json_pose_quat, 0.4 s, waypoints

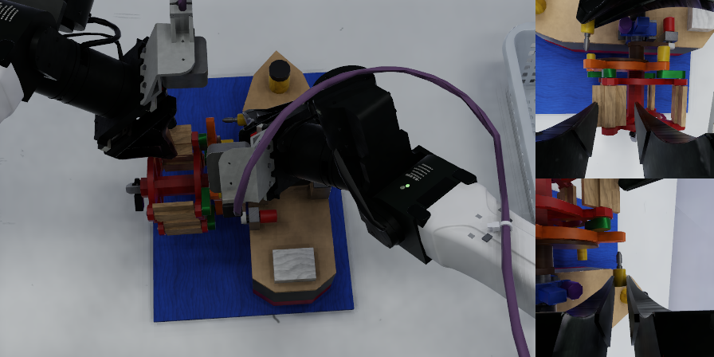R 351 24 159, 40 80 -46, 68 8 73, 12. L 325 111 180, 1 -73 -68, -99 -10 10, 35. Camera 4 4 860, 37 0 -93, 2 -100 1
{"right": {"position": [0.351, 0.024, 0.159], "rotation": [0.037, -0.433, -0.735, -0.520], "gripper": 0.012}, "left": {"position": [0.325, 0.111, 0.180], "rotation": [0.297, 0.695, -0.600, 0.264], "gripper": 0.035}}

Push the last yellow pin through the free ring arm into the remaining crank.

{"right": {"rotation": [0.036, -0.433, -0.736, -0.520], "gripper": 0.000}, "left": {"position": [0.335, 0.102, 0.191], "rotation": [0.286, 0.669, -0.613, 0.309]}}
